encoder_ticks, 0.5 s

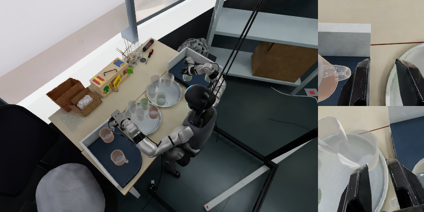R joints -17 -74 -27 -11 88 72 -13, 317 -284 177, 79 6 -61, 8 -100 0, 19. L joints -50 77 -12 8 -84 63 10, 379 283 171, 79 -5 -61, -5 -100 3, 24. Camera -148 498 1164, 34 -39 -85, -76 -65 0
1850,1209,1744,1921,3051,2871,1901,19,1481,2920,1915,2145,1087,2763,2164,24

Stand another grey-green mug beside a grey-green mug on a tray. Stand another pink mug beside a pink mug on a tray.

1959,1184,1639,1999,2950,2854,2015,20,1469,2950,1893,2306,1197,2694,2057,25
